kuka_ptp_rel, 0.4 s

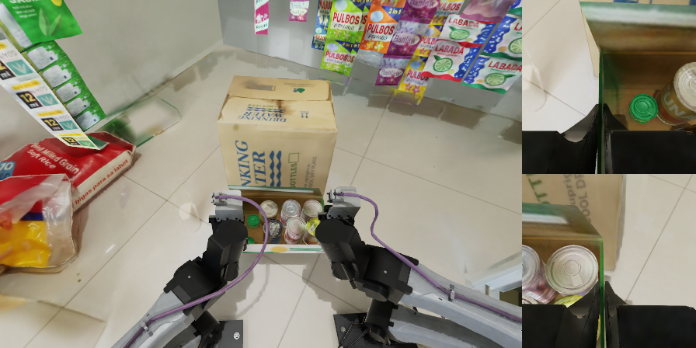R joints 56 47 37 -20 56 25, 240 -112 211, 96 -7 -28, -7 -100 1, 4. L joints -42 38 32 -15 -39 -13, 250 138 204, 96 -3 -29, -4 -100 -3, 3. Camera -81 65 797, 63 -1 -78, -5 -100 -2

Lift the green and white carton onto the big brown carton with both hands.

R: PTP_REL {A1 0.78, A2 6.47, A3 20.33, A4 -12.68, A5 2.37, A6 -0.15}
R: GRIP(0.0)
L: PTP_REL {A1 6.78, A2 5.77, A3 19.18, A4 -10.14, A5 7.96, A6 3.91}
L: GRIP(0.0)
